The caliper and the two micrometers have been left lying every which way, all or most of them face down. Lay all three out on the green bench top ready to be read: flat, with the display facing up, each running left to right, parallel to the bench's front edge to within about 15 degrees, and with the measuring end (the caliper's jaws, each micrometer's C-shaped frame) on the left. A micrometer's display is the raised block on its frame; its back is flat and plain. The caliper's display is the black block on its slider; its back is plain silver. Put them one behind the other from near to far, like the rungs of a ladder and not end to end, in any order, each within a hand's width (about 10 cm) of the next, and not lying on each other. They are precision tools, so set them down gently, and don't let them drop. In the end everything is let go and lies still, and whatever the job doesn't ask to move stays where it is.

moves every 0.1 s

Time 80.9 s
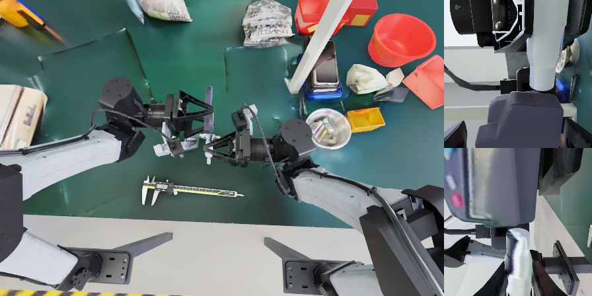C573 R483612285400502503502600500018 L487608303600503498497600499072

R500498499 L492500500500498500500
R500498499 L484500500500496500500
R500501500504503498490 L471500500499492500500
R500505501506506496490 L460501499498489500500
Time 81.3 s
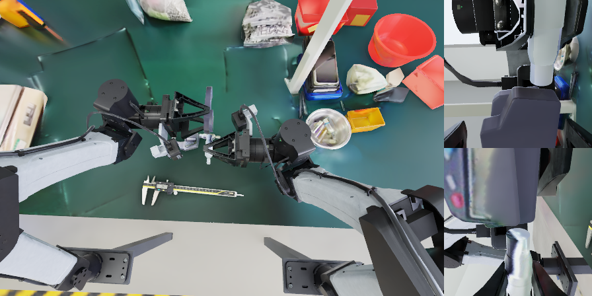C573 R483613285400502503502600501018 L485608303600502500498600500072

R501508502511509491490 L454500500497486501500
R502508502517511487490 L454500499496485501500
R503508501521510484490 L455501498495483502500
R503508503524508482490 L455503497493481502500
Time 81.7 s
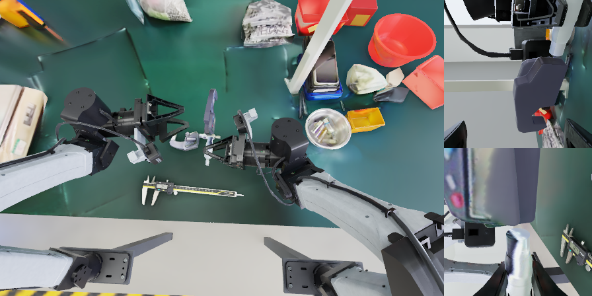C573 R482619286403519514520598507018 L470606302599503514497600497072

R504509503524505481490 L455504498492479503500
R503506506524503480490 L455505498492477503500
R501501508525500481490 L454506499493476503500
R499494511526497481490 L454507499493476503500
